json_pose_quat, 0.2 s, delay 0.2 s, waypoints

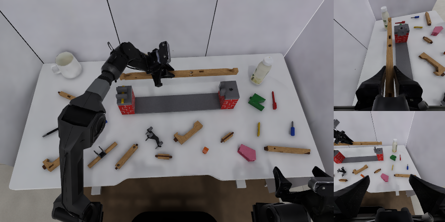R 103 -312 249, 86 3 -51, 2 -100 -2, 100. L 489 26 166, 18 -69 -70, -98 -9 -17, 18. Camera -5 23 834, 44 2 -90, 1 -100 -2
{"right": {"position": [0.103, -0.312, 0.249], "rotation": [0.015, -0.868, -0.003, -0.497], "gripper": 0.100}, "left": {"position": [0.489, 0.026, 0.166], "rotation": [0.197, 0.660, -0.645, 0.331], "gripper": 0.018}}

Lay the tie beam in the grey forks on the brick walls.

{"left": {"position": [0.453, 0.031, 0.178], "rotation": [0.228, 0.655, -0.642, 0.325], "gripper": 0.000}}
